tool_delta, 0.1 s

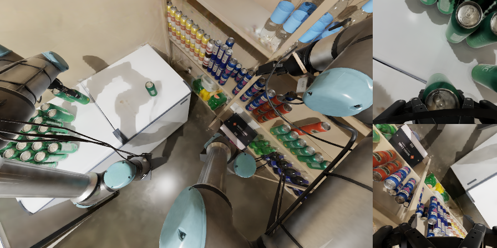R 342 347 316, -3 89 46, -100 0 -6, 88. L -725 637 371, 0 100 0, -92 0 40, 63. Camera 768, 3 96 27, 100 -3 0

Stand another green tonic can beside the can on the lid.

L415420502500500513460
